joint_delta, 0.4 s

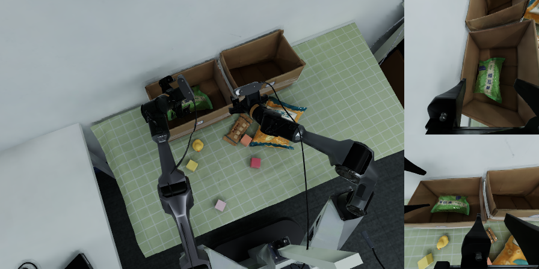R joints 37 112 -89 -46 33 66, 489 -59 225, 75 7 -65, 3 -100 -7, 50. L joints -5 140 -142 -29 66 86, 584 138 214, 43 -47 -77, -90 -15 -41, 99. Camera 94 238 1312, 27 -10 -96, -37 -93 0

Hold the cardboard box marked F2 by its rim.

done
